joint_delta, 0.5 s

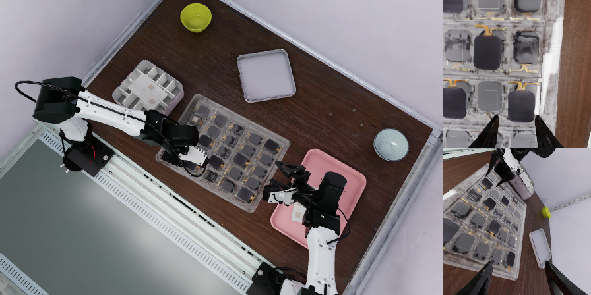R joints 17 75 39 -8 -54 -95, 256 -182 154, 16 89 -42, 62 24 75, 64. L joints -60 96 54 -27 7 21, 157 83 34, 6 -36 -93, -99 -13 -1, 43. Camera -17 -179 1175, 23 16 -96, 58 -81 0

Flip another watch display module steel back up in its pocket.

R500500500500500500501 L496496503501501496501
